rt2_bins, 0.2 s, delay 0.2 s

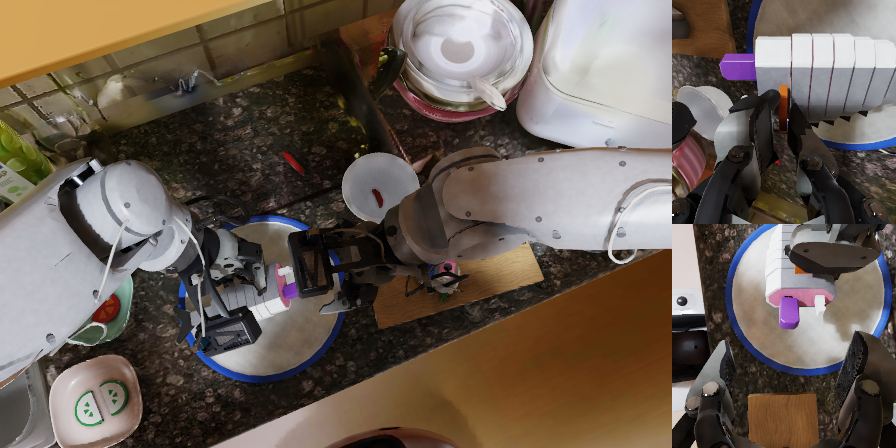R 387 -36 159, 10 70 -71, 99 -14 0, 83. L 425 40 140, -20 -41 -89, 10 90 -43, 5. Camera 238 -5 812, 31 -12 -94, -35 -94 0

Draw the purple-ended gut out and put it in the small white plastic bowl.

0 129 133 122 128 128 128 189 128 128 128 128 128 128 255
